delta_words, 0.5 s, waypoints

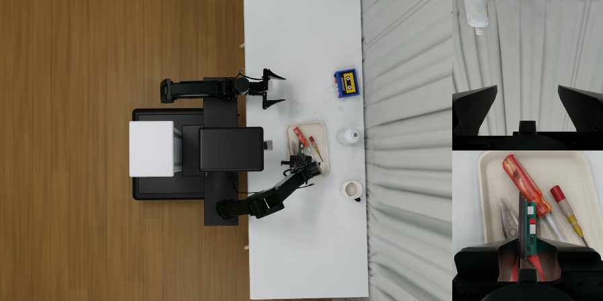R 358 1979 26, 16 86 48, 99 -16 -5, 22. L 250 1786 297, 100 1 -3, 3 1 100, 84. Camera 2009, 1 100 2, 100 -1 0

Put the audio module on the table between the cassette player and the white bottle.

R left 4 up 47 tipaway 0 close 15 L right 0
